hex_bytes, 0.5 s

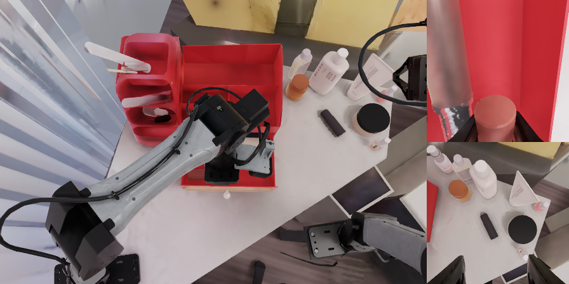R 345 477 262, -5 87 50, 99 -2 12, 49. L 25 677 127, 10 98 -19, -4 -18 -98, 25. Camera 798, 0 96 28, 100 0 0

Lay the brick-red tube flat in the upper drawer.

80080080080080080082580480580180880D803C4C
